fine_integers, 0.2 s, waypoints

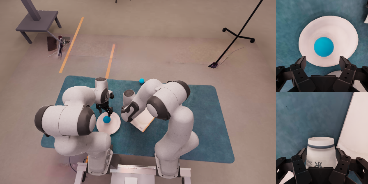R 303 51 25, -6 3 -100, -41 -91 0, 63. L 271 240 112, -34 4 -94, -38 -92 10, 72. Camera -198 -39 1205, 53 2 -85, 4 -100 0
30310,5060,2467,-30542,6564,1029,6259,27088,24004,11190,30040,-6146,-5402,7174

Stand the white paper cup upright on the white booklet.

27757,6468,3467,-30313,6497,2436,6263,27136,24062,11259,30083,-6139,-5429,7118
